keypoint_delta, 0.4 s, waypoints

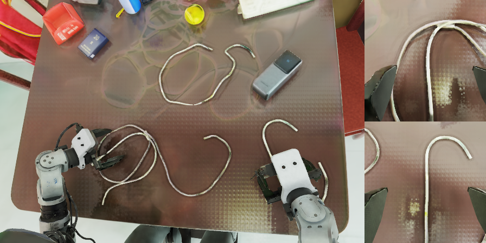R 77 636 51, -19 77 61, 96 1 29, 81. L -348 688 125, 67 64 38, 52 -4 -85, 82. Camera 727, -21 95 25, 98 22 0

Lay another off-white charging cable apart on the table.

R500500500496500499504500501 L503498502500500501502497502
